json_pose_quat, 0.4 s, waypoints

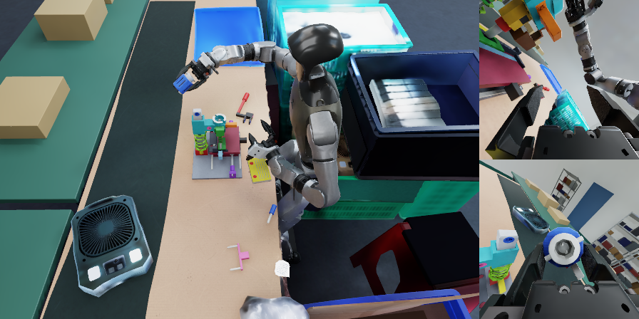R 402 -116 272, 69 71 -10, 64 -54 55, 46. L 163 -42 122, 42 -88 22, -54 -5 84, 69. Camera 260 737 948, -3 -61 -79, -100 5 0
{"right": {"position": [0.402, -0.116, 0.272], "rotation": [0.073, -0.573, -0.473, -0.665], "gripper": 0.046}, "left": {"position": [0.163, -0.042, 0.122], "rotation": [0.688, 0.625, -0.027, 0.368], "gripper": 0.069}}

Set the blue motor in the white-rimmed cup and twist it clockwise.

{"right": {"position": [0.376, -0.083, 0.299], "rotation": [0.070, -0.473, -0.536, -0.696], "gripper": 0.001}, "left": {"rotation": [0.688, 0.625, -0.028, 0.368], "gripper": 0.070}}
